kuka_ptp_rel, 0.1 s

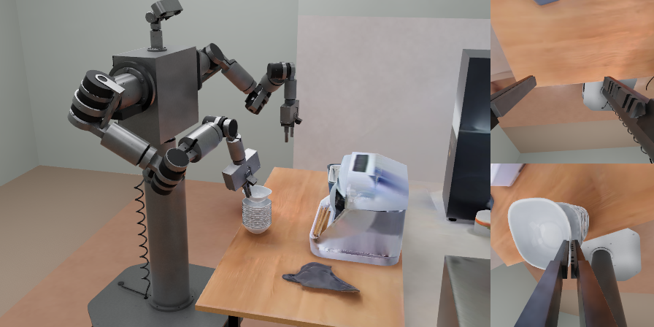R joints 148 -100 13 77 52 -78 -79, 359 -37 169, 9 34 -94, -34 -87 -35, 3. L joints -126 -59 131 -115 -51 116 -55, 380 436 250, 1 -1 -100, -1 -100 1, 78. Camera 937 -1682 922, -32 88 -34, 94 34 0

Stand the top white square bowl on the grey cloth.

R: PTP_REL {A1 -0.01, A2 0.05, A3 0.01, A4 0.06, A5 0.00, A6 -0.03, A7 0.01}
R: GRIP(0.0)
